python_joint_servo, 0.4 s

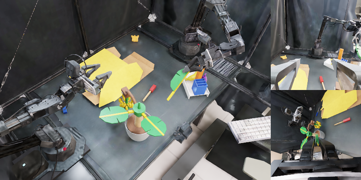R joints 54 12 -3 116 -88 -18, -219 -65 288, 55 71 -45, 11 -59 -80, 8. L joints 3 -56 70 -1 -16 -3, 12 176 305, 4 -100 1, -99 -3 10, 63. Camera -510 512 918, 45 -44 -78, -71 -71 0
right.servo_j([0.950, 0.212, -0.055, 2.027, -1.528, -0.316])
right.gripper.move(0.008)
left.servo_j([0.060, -0.970, 1.228, -0.016, -0.278, -0.060])
left.gripper.move(0.063)

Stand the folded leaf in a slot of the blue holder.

right.servo_j([1.014, 0.135, -0.046, 2.185, -1.581, -0.643])
right.gripper.move(0.000)
